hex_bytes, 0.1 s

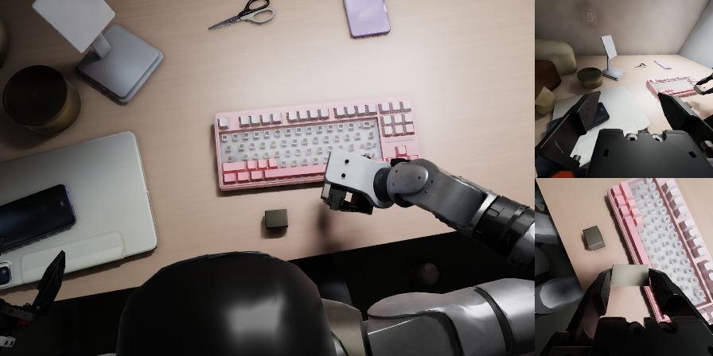R 105 661 135, -56 81 17, 26 -2 96, 49. L -303 537 26, 25 25 94, 97 -11 -22, 82. Camera 735, 0 98 22, 100 0 0

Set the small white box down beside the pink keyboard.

7727B38248C28017037C8800800800800800800000
